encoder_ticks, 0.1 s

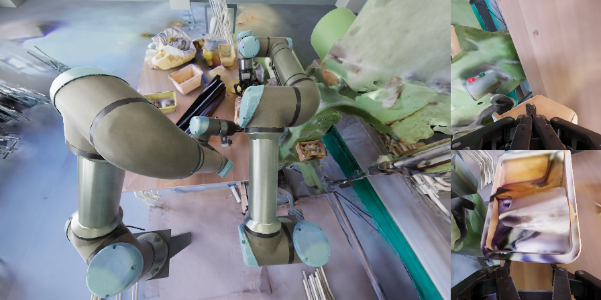R joints 86 -32 39 -71 -98 8, 727 -227 122, -44 -10 -89, 13 98 -17, 50. L joints 44 -51 116 -208 -109 -42, 517 -184 117, 29 -75 -59, 34 66 -67, 0. Camera 77 -2 772, 44 -9 -89, -10 -99 5
3024,1679,2490,1240,935,2141,50,2552,1467,3371,-315,809,1572,0

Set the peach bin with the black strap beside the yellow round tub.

3027,1666,2493,1257,939,2149,50,2556,1439,3388,-306,808,1575,0
